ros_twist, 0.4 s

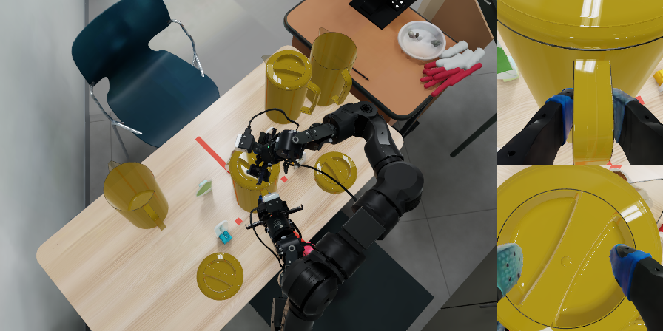R 336 -16 283, 41 23 -88, 50 -87 0, 58. L 251 17 223, 81 -39 -43, -42 -91 3, 18. Camera 24 312 1415, 26 -26 -93, -71 -71 0

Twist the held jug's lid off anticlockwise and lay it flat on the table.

right_twist: {linear: {x: 0.002, y: -0.003, z: -0.026}, angular: {x: 0.01, y: 0.00, z: -0.02}}
right_gripper: {position: 0.016}
left_twist: {linear: {x: 0.000, y: 0.000, z: -0.001}, angular: {x: -0.01, y: 0.01, z: 0.00}}
left_gripper: {position: 0.000}
